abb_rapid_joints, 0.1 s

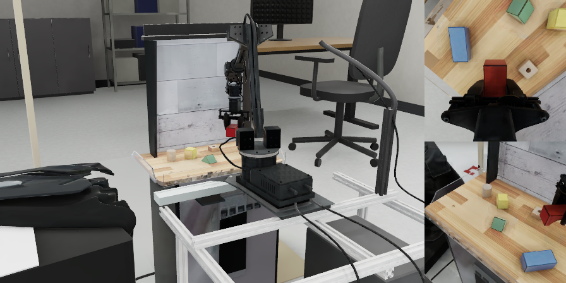R joints -20 18 15 1 58 25, 310 -112 81, -2 1 -100, 72 69 -1, 30. Camera -836 561 436, 85 -44 -29, -46 -89 -1
MoveAbsJ [-20.3,17.8,14.8,1.4,57.5,25.1], vmax, fine, tool0;
g_MoveTo 29.8;

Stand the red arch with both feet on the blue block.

MoveAbsJ [-23.3,11.2,23.3,1.3,54.6,22.1], vmax, fine, tool0;
g_MoveTo 18.1;
